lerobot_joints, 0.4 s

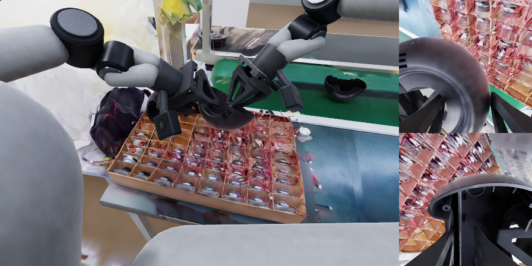R joints -85 42 -73 -91 -55 -69 3, 411 -14 186, -19 60 -78, -45 66 61, 21. L joints -57 75 -50 -129 -43 -45 -19, 404 47 192, 18 -70 -69, 28 71 -65, 47. Torso joints 480. Base. Camera 62 60 459, 70 0 -72, -1 -100 -1
{"right_j1.pos": -85.5, "right_j2.pos": 41.9, "right_j3.pos": -73.2, "right_j4.pos": -91.2, "right_j5.pos": -54.5, "right_j6.pos": -68.6, "right_j7.pos": 3.1, "right_grip.pos": 23, "left_j1.pos": -57.4, "left_j2.pos": 74.6, "left_j3.pos": -49.8, "left_j4.pos": -129.4, "left_j5.pos": -43.1, "left_j6.pos": -45.4, "left_j7.pos": -18.8, "left_grip.pos": 53, "t1.pos": 480.0, "forward.pos": 0.0, "left.pos": 0.0, "turn_left.pos": 0.0}

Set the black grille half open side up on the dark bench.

{"right_j1.pos": -85.6, "right_j2.pos": 42.0, "right_j3.pos": -73.2, "right_j4.pos": -91.1, "right_j5.pos": -54.5, "right_j6.pos": -68.4, "right_j7.pos": 2.6, "right_grip.pos": 25, "left_j1.pos": -57.4, "left_j2.pos": 74.6, "left_j3.pos": -49.8, "left_j4.pos": -129.4, "left_j5.pos": -43.1, "left_j6.pos": -45.4, "left_j7.pos": -18.7, "left_grip.pos": 11, "t1.pos": 480.0, "forward.pos": 0.0, "left.pos": 0.0, "turn_left.pos": 0.0}
